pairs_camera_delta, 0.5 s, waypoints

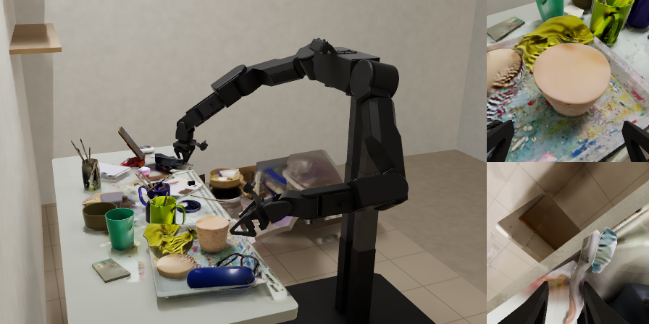R -260 -4 2405, -8 93 37, -37 32 -87, 31. L -14 184 1634, -84 39 38, 26 -32 91, 99. Camera 833, 0 -94 -34

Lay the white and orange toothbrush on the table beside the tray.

R: position x=+1 y=-7 z=-1 grip=-31 | L: position x=+0 y=+0 z=+0 rotation rx=-0.1 ry=+0.0 rz=+0.0 grip=+1
